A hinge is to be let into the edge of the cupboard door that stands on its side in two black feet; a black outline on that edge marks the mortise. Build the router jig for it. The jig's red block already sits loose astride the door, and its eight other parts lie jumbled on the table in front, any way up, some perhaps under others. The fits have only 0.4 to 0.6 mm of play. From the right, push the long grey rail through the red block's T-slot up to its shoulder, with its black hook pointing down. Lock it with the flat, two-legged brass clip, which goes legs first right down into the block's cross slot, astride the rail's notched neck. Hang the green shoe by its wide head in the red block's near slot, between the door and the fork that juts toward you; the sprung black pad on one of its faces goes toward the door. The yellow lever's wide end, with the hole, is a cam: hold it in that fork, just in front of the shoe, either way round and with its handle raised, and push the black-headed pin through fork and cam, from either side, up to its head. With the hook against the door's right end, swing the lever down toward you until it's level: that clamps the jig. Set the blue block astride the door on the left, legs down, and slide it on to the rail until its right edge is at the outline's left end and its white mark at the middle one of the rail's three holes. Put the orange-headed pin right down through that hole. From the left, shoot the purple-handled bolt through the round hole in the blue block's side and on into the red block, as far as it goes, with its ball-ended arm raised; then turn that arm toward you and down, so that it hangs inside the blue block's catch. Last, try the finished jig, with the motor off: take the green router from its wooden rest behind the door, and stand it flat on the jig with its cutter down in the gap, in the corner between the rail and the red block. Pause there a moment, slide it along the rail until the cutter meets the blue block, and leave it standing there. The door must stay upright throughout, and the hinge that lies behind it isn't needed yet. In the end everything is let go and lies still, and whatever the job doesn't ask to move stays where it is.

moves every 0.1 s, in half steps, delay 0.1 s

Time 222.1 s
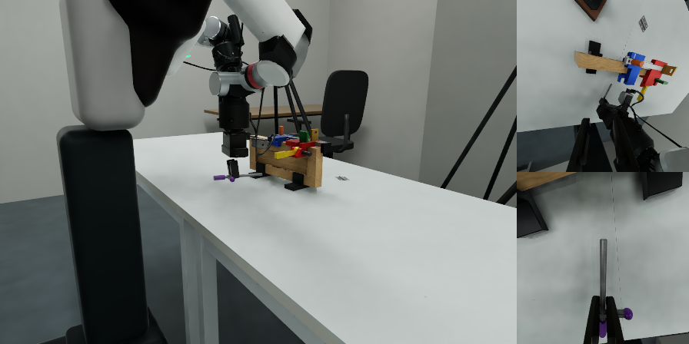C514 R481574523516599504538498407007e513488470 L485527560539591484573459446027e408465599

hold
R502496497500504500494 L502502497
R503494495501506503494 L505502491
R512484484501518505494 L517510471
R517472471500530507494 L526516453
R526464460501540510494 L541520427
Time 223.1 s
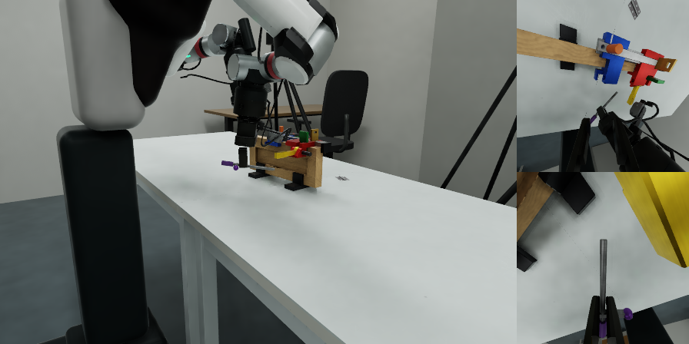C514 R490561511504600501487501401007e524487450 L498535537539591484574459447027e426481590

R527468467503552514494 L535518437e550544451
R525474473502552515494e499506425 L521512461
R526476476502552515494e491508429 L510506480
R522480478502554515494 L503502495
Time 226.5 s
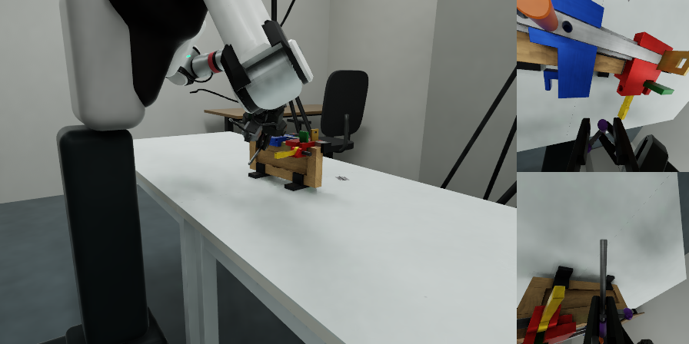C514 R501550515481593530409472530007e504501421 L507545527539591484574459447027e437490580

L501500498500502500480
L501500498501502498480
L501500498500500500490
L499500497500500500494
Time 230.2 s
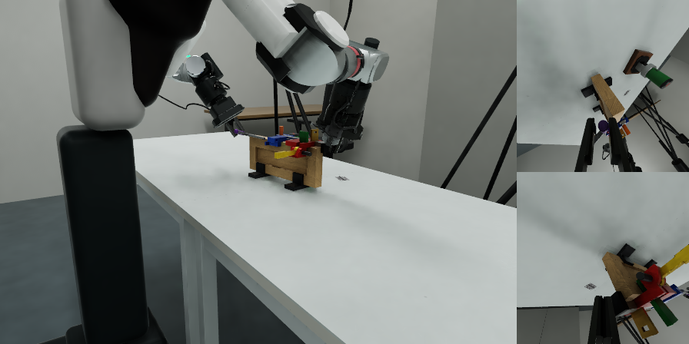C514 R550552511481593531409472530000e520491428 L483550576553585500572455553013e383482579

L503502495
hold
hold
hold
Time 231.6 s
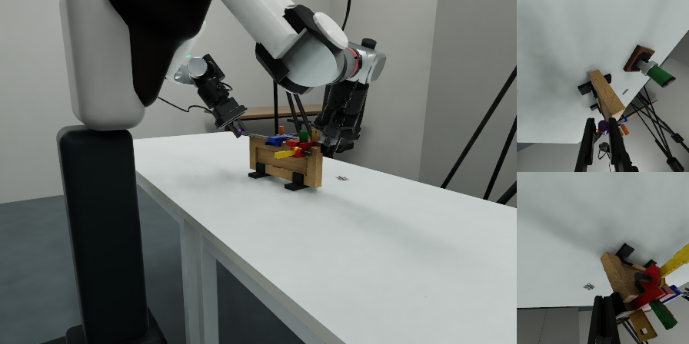C514 R549552512481593530409472530000e520491428 L485550574554584499571456554013e385486577

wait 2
L497500501
L498500503500496500490
L498502503502494501490
hold
L500498500
hold
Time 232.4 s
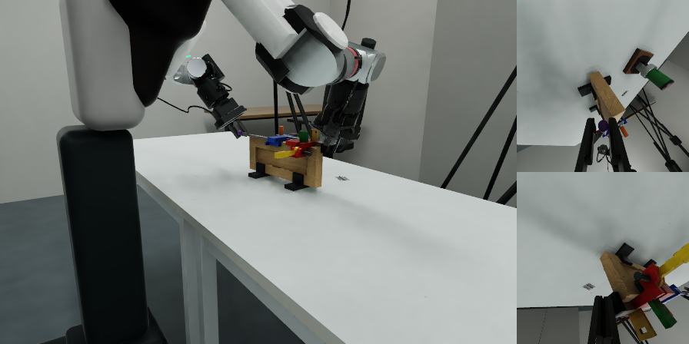C514 R549552512481593530409472530000e520491428 L485550574553585501570456556013e384486576

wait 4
L500500500
L502500497
L507500492
L507500492
L504500493
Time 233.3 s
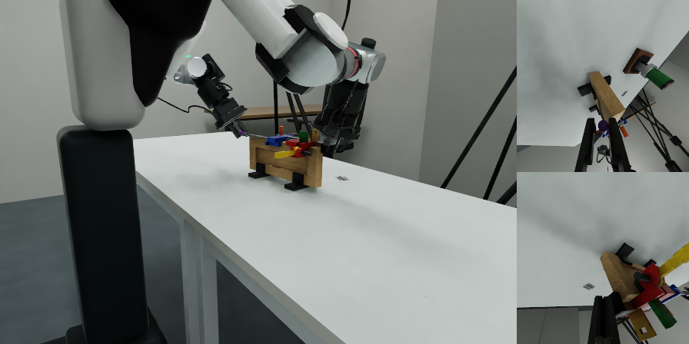C514 R549552512481593530409472530000e520491428 L486550574553585501570456556013e385486576

L503500495
L502500497
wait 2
L502500497
L502500497
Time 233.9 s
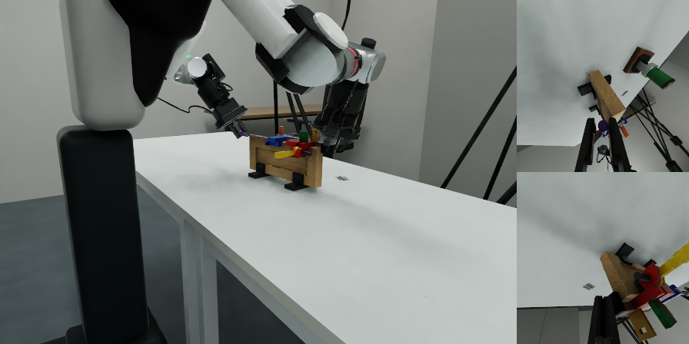C514 R549552512481593530409472530000e520491428 L486550573553585501570456556013e385487576

hold
L501500498
hold
hold
hold
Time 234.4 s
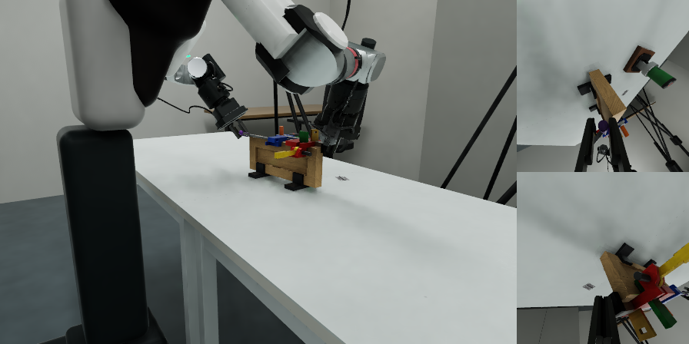C514 R549552512481593530409472530000e520491428 L486550573553585501570456556013e385487576

hold
L504500498
L505498496502500501490
L514498485503502502490
L524498475
L531498465
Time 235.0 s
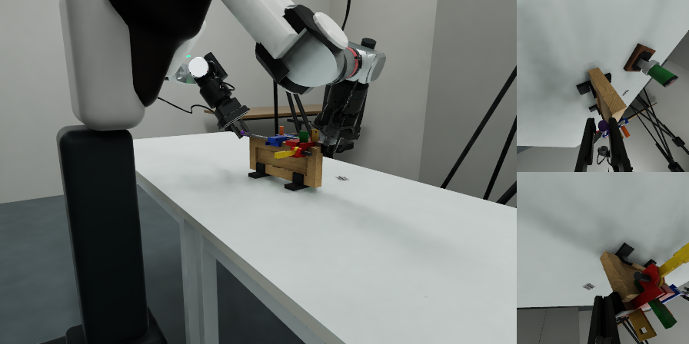C514 R549552512481593530409472530000e520491428 L489550570552585502571456555014e388489575

L532498458
L532500458
L534500460
L525500470
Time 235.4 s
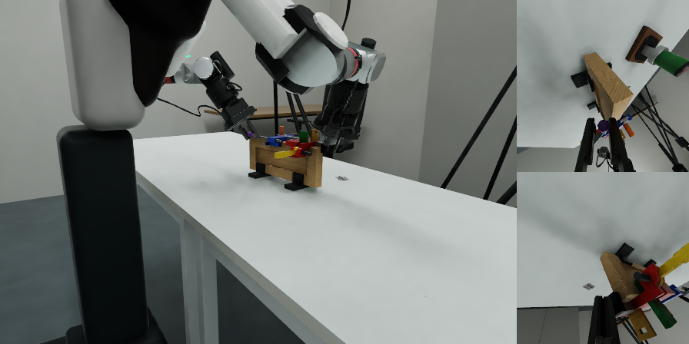C514 R549552512481593530409472530000e520491428 L495550562552585502571456555013e393494572

L514498480
L504500493
hold
Le501506491
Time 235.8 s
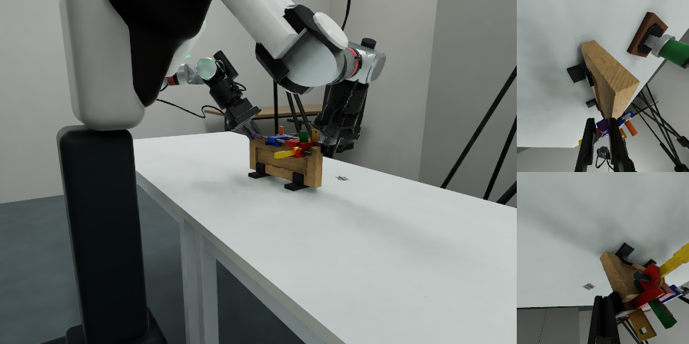C514 R549552512481593530409472530000e520491428 L497550560552585502571455555013e395496571

Le501506491
hold
hold
hold
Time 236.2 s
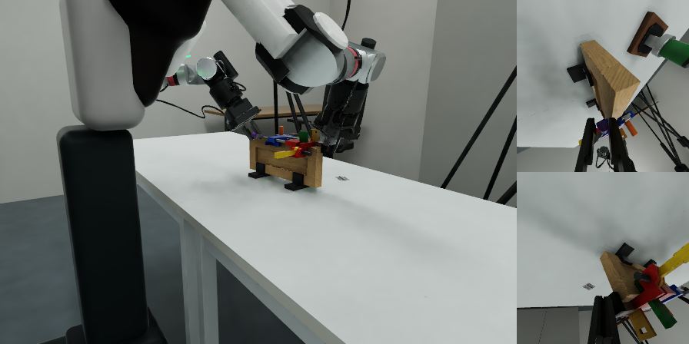C514 R549552512481593530409472530000e520491428 L497550559552585502571455555013e395497570

L501500498
L502500497
L504500493500498500490
L506500490
L507500488
L506500490
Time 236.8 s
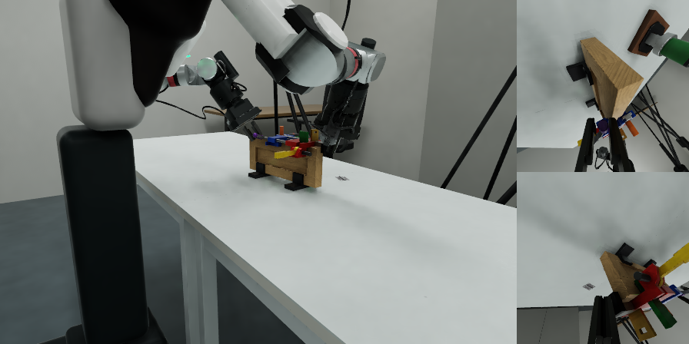C514 R549552512481593530409472530000e520491428 L498550558552585502570455556013e396498569

L504500493
L503500495
L503500495
L502500497
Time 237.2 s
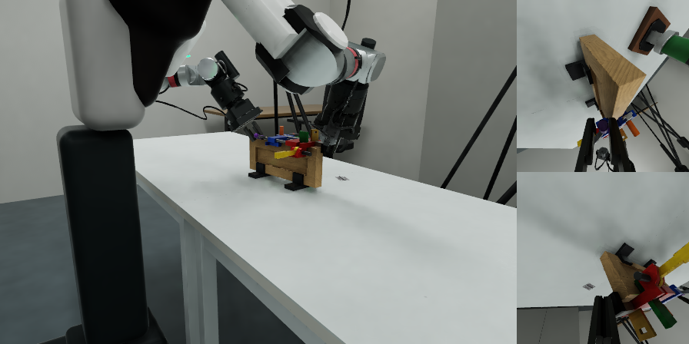C514 R549552512481593530409472530000e520491428 L498550557552585503570455555014e396498568

hold
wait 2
L502500497
L503500495500498500490
L507500488
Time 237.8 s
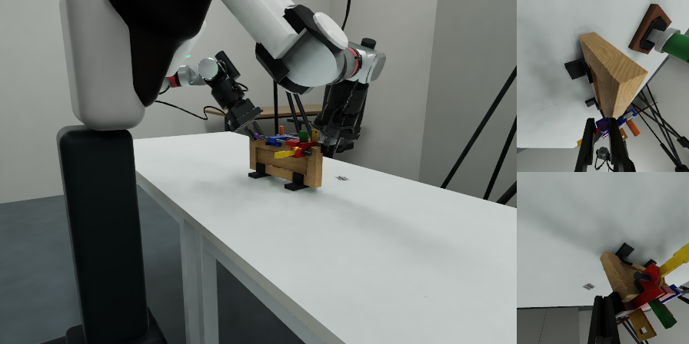C514 R549552512481593530409472530000e520491428 L499550557552585502570456556014e397499568

L512500484
L512500484
L510500487
L507500492
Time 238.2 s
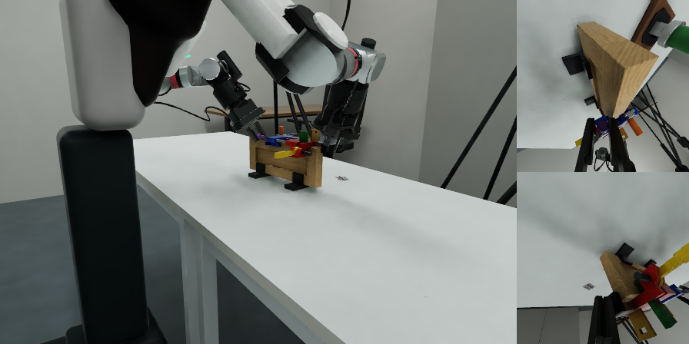C514 R549552512481593530409472530000e520491428 L501550554552585503570455556014e399500566

L505500496
hold
hold
hold
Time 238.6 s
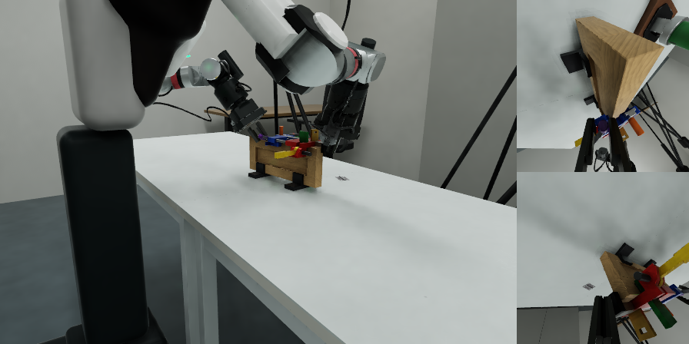C514 R549552512481593530409472530000e520491428 L502550553552585503570455556014e399501565

hold
L500500500504498493490
L500500500509500489490
L500500500518500478490
L500498500527500467490
L497498498529500464490
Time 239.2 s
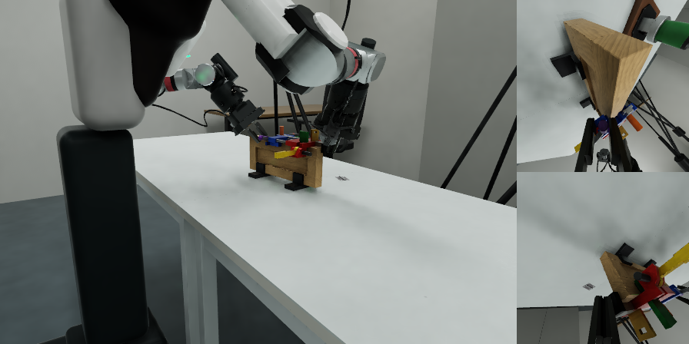C514 R549552512482593530409472530000e520491428 L502550554565575514561438549013e393501559

L497500498529500464490
L497500498529500464490
L497500498529500464490
L497502498527500463490
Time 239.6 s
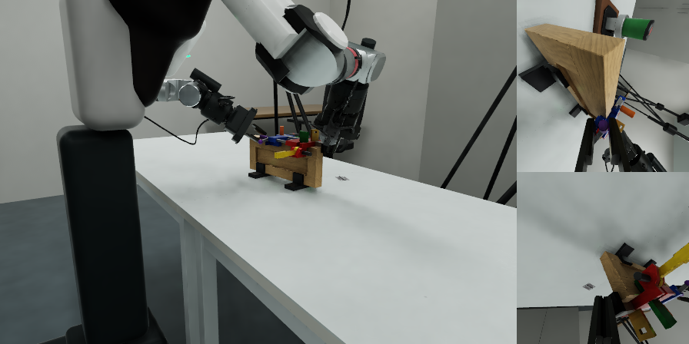C514 R549552512482593530409472530000e520491428 L503549554583548527540414531013e384501545

L497502498527500463490
L497500498529498464490
L498500499530498462490
L497502501530500462490
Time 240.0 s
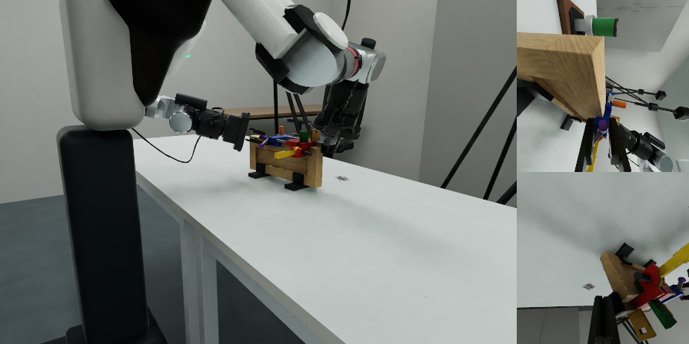C514 R549552512482593530409472530000e520491428 L502549554592516535513401510013e386503534

L499502502529500464490
L500500500529500464490e557524511
L502500501529500464490e567526528
L503500499520500475490
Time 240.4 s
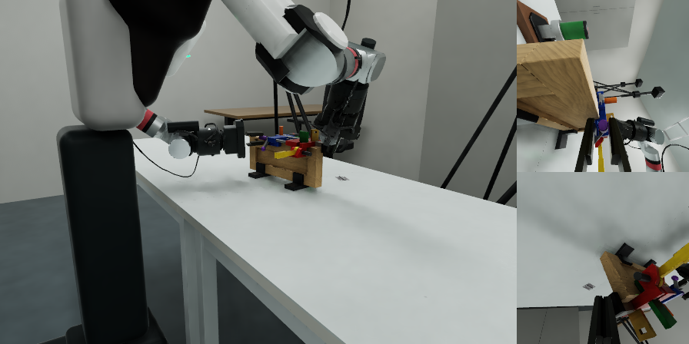C514 R549552512482593530409472530000e520491428 L502548554592482534485402488014e395507531

L503502499511500486490
L502500501506500494490
hold
hold
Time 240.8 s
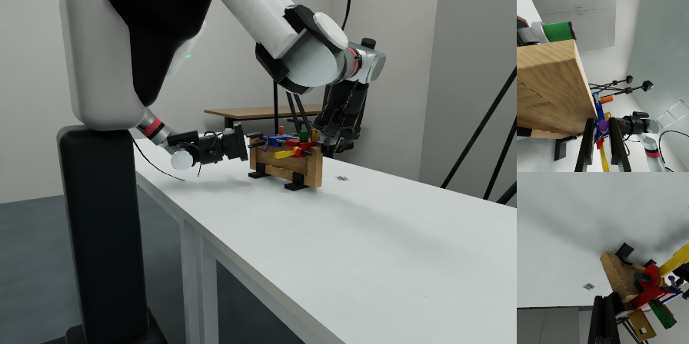C514 R549552512482593530409472530000e520491428 L502548553591474533479404483014e402509534

hold
L500500500500500500514
L500500500500500500509
L500500500500500500506
hold
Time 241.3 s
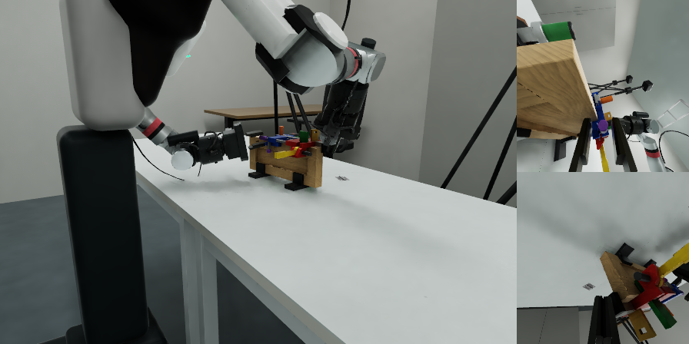C514 R549552512482593530409472530000e520491428 L502548553591474533479404483022e402509534

hold
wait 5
R501498498 L496502500
R504498498 L494502499
R506486490 L480504495502500501500
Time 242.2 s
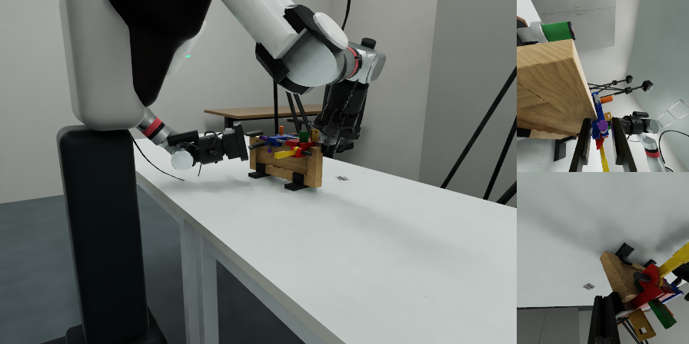C514 R549551512481593531409472530000e521491428 L502548553591474533479404483022e400509534

R510474483498496499500 L467504489503502502500
R511468474500486493500 L462494493512506507500e451486527
R510468468501476487500 L463484496522510511500e435478538
R504480463497466482500 L475470506530516516527
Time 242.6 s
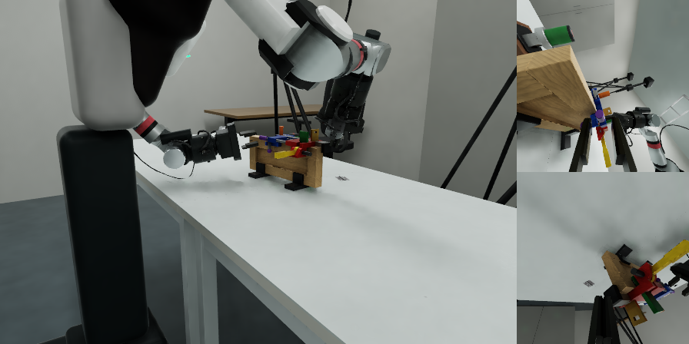C514 R551546507483594529405477520000e522488424 L495547553593475528482405475022e393506538

R500492461497456477500 L490460517537520520527
R496498460497452477530 L502456532542522520516
R497500458495452478530 L510460538545522522500
R496498460495450478521 L520466545545522522500
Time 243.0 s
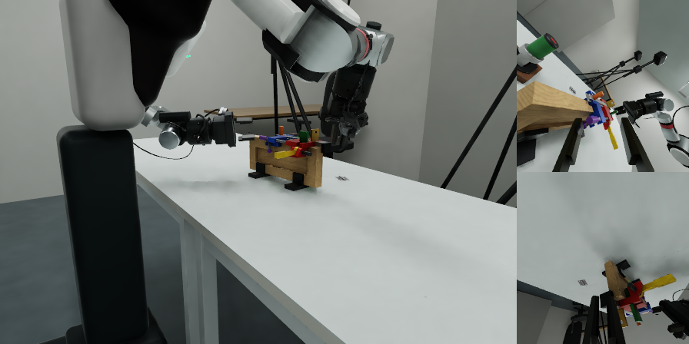C514 R551544499490597522401493486026e524484418 L496539558599486507491414450049e383498552

R496500460496450479500 L523472547545522522500
R495500457495450481500 L532480552546522521500
R497500458494450483500 L536488552544522520500
R496500460494450483500 L543498553545522522500
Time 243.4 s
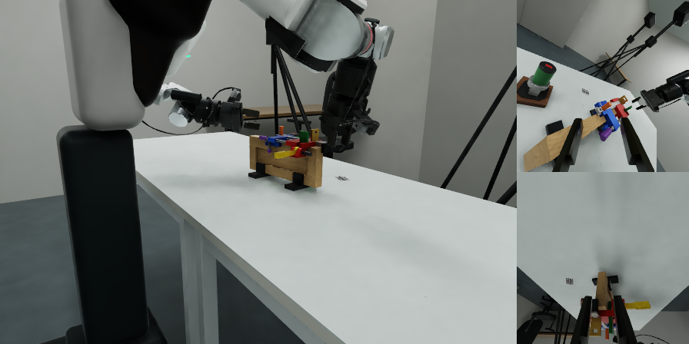C514 R550544491498599517414507450029e525480413 L501536569599503490495433426049e386488573

R494500459494448483500e499488478 L546502556545522522500
R494500459495448485500 L550510556545524522500
R499498460494450487500 L553520560545524522500
R497498458494448487500 L556526562548522522500
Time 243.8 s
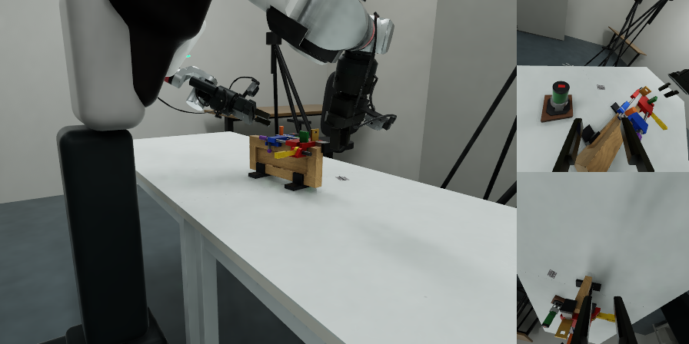C514 R549544483504599513440513421029e525477409 L511539580594525478490458410049e401475591

R496500460494448487500 L559530561548522522500
R494500459493448489500 L560536555546522521500
R494498459493446491500 L559542554544522520500
R495498457492446493500 L551538540537518515500
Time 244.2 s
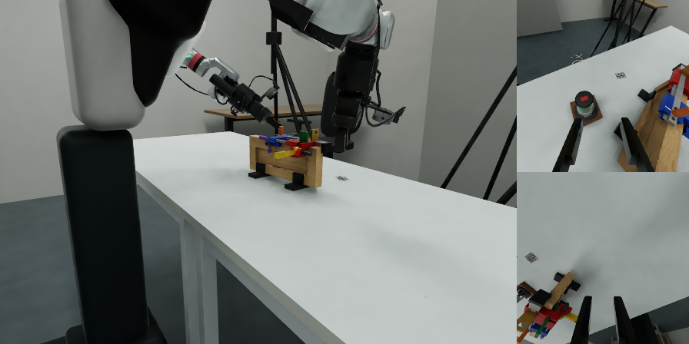C514 R548543475507599512478513403029e526472405 L522548592585547476480487403049e422466599

R497500458492448493500 L545532529530516513500
R496500460492448493500 L527522516518510509500
R494498459493448496500 L515510509510504503500
R494498459492446498500 L504506505
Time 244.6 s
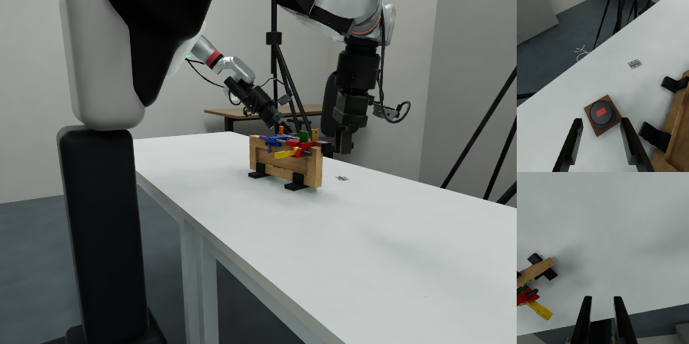C514 R547543467507599510518508402029e527467403 L528553596580556478474499404049e435463598

R494500459492446498500
R495498462494448499500
R496498460493448500500
R496498465493456500500e497494493
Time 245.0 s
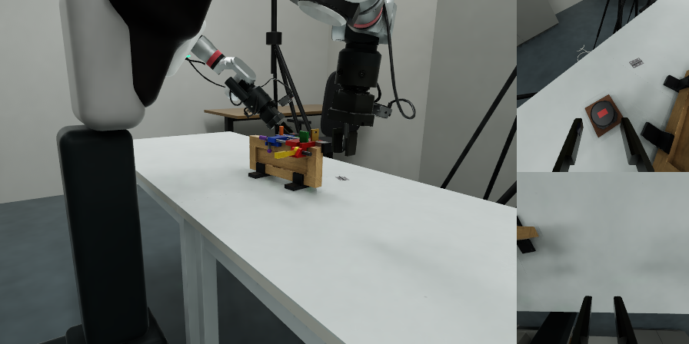C514 R546543458505600507556503417029e527464401 L528553596580556478474500404049e436463598

R496498472495464501500e498498496
R498500485497478501500
R499500490497490501500
R499500495
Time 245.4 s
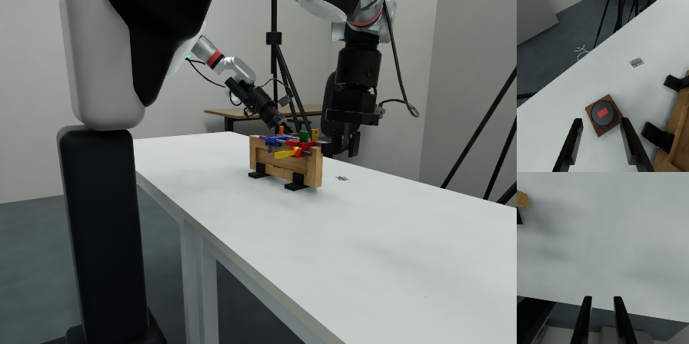C514 R545543454503600505570502428029e527463400 L528553596580556478474500404049e436463598

hold
hold
hold
L503508499
L505514499502502501500
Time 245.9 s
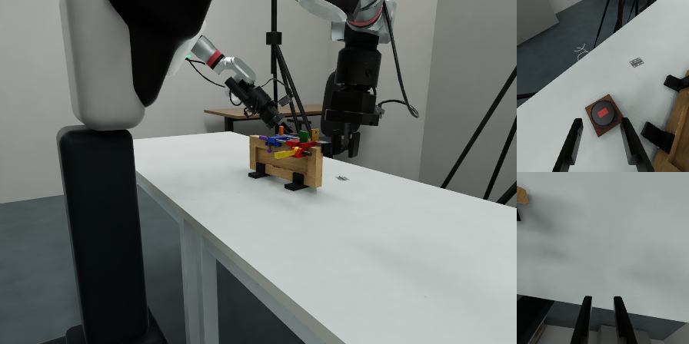C514 R545543454503600505570502428029e527463400 L528554596580556479474500403049e437465597

L513530494
L519542492
L515540490
L511530493
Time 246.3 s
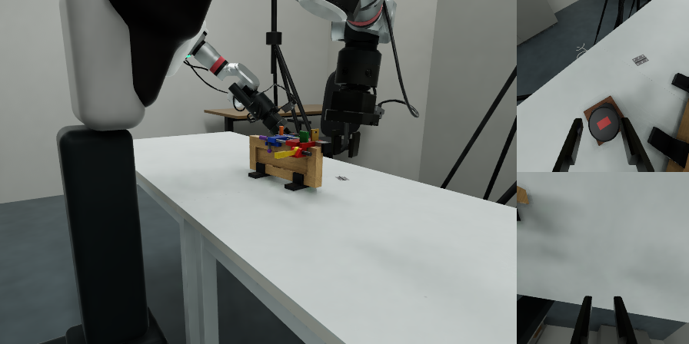C514 R545543454503600505570502429029e527463400 L531561595579557478473501404049e439470593

L507516497
L502508497
hold
hold
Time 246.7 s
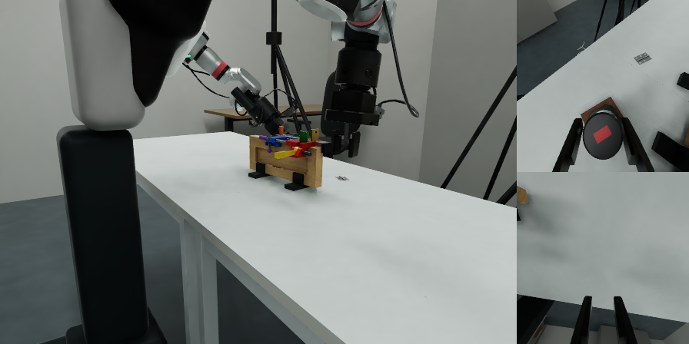C514 R545543454503600505570502429029e527463400 L532563595579557478473501404049e441473591

L500500500499502502476
L500500500499502502476
L501500498500500500487
L501500498500500500491
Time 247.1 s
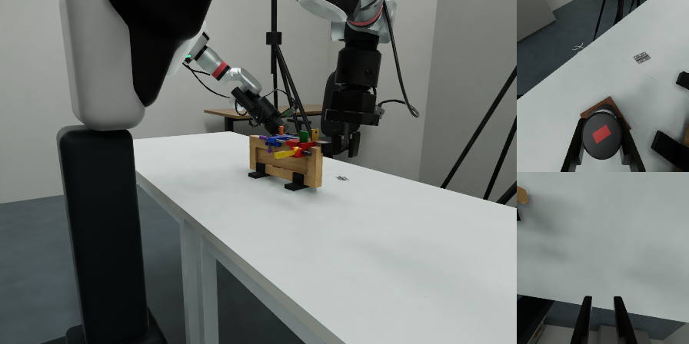C514 R545543454503600505570502429029e527463400 L532563595579557478473500404036e441473591

L500500500500500500491
L500500500500500500491
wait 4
L500496500
L500494500
L502476501
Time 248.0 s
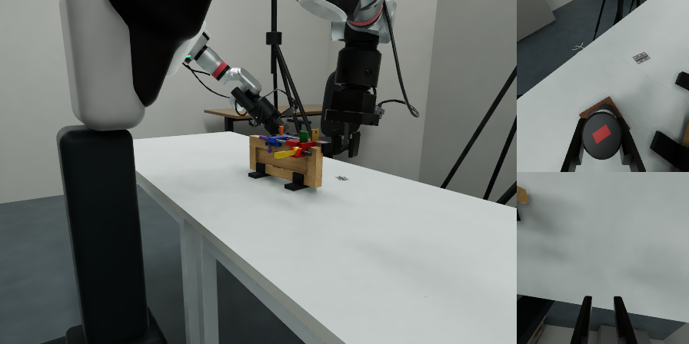C514 R545543454503600505570502429029e527463400 L532563594579557477472500404036e441471592

L502458501
L502428497500510500490
L499408490500518500490
L502392478501526498490
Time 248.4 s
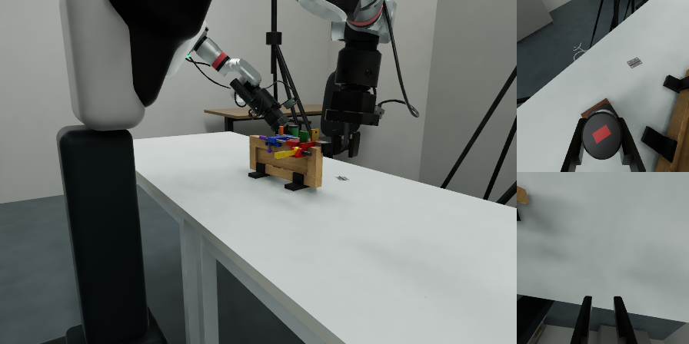C514 R545543454503600505570502429029e527463400 L532550593577558472467499406036e440462596

L500388465503532499490
L498394450501538498490
L496400437501542498490
L493416421501544498490
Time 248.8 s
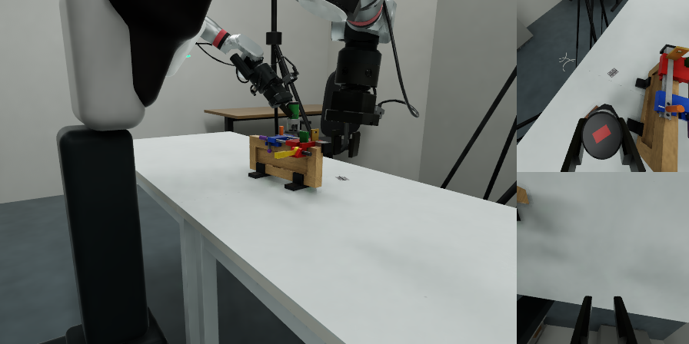C514 R545543454503600505570502429029e527463400 L530530582566558453442499418036e439448600

L493428410499546497490
L491450399499548497490
L492462393501548498490
L490482384500550500490
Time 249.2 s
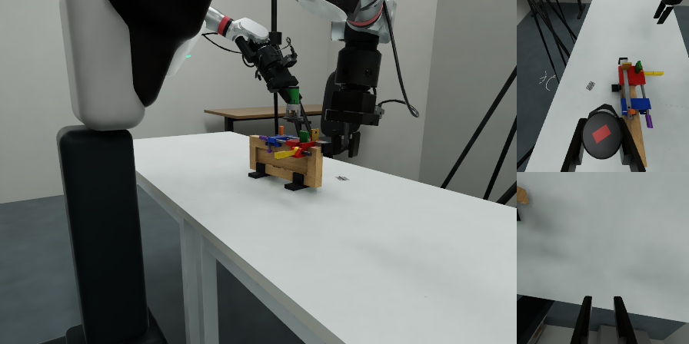C514 R545543454503600505570502429029e527463400 L527519562546558433418500443036e442444599

L490494384499550497490
L491512394498546499490
L492524404498544499490e565520462
L498528429500534500490e554520465
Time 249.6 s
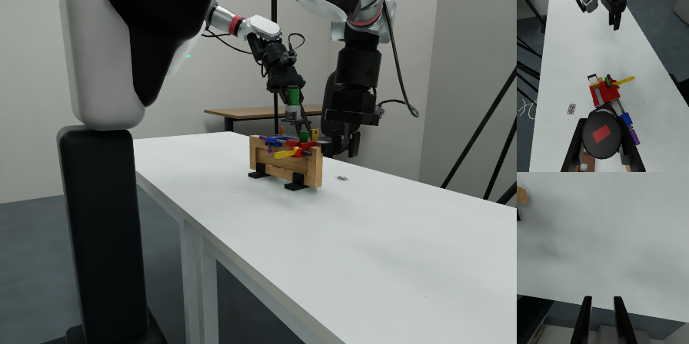C514 R545543454503600505570502429029e527463400 L525521540521557421403501475036e452446594

L500528453502522501490
L504516477500510500490
L502508489
L504502498
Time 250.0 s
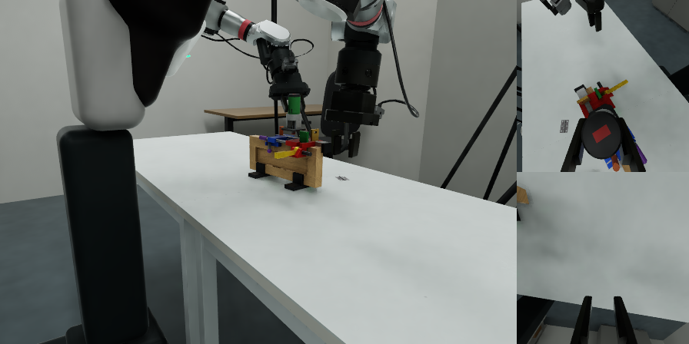C514 R545543454503600505570502429029e527463400 L525525534512558420401500485036e458449590

hold
hold
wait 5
L500506500
L500510500
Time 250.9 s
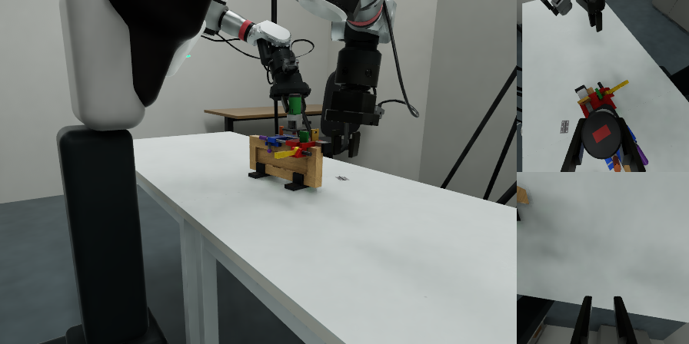C514 R545543454503600505570502429029e527463400 L525526534513558419401500485036e459451589

L500522500497500501490
L500530500
L500528500
L503520499
